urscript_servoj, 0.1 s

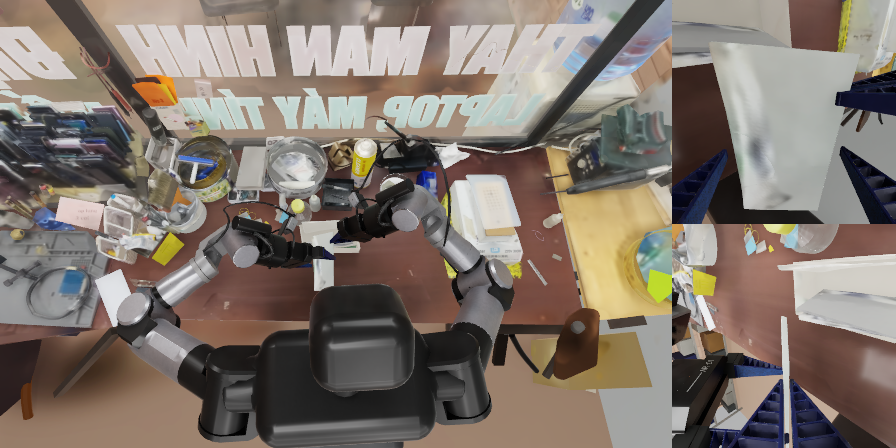R joints -48 -41 28 -102 -88 78 -42, 353 1 199, 0 70 -71, 1 -71 -70, 8. L joints -41 63 -42 -116 98 56 45, 300 41 171, 0 -71 -70, 1 -70 71, 103. Camera 58 11 1262, 31 -2 -95, -6 -100 0
servoj([-0.8328, -0.7164, 0.4948, -1.7856, -1.5327, 1.3604, -0.7291]) # right
rq_move(236) # right
servoj([-0.7200, 1.1023, -0.7256, -2.0169, 1.7128, 0.9822, 0.7908]) # left
rq_move(1) # left

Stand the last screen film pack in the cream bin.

rq_move(255) # right
servoj([-0.7175, 1.1226, -0.7125, -2.0265, 1.7326, 0.9877, 0.7946]) # left
rq_move(0) # left
